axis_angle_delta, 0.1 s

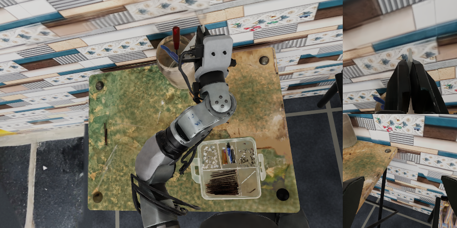R 243 -274 192, 87 40 -28, 40 -92 -6, 82. L 459 62 345, 99 13 -5, 11 -94 -33, 2. Camera 147 -5 870, 25 24 -94, -2 -97 -25

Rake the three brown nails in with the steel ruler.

right position: 0.0 0.0 0.0; rotation: 0.45 -0.46 0.76 0.1
left position: 0.6 1.1 -2.9; rotation: -0.87 -0.44 0.22 1.1; gripper: 0.0
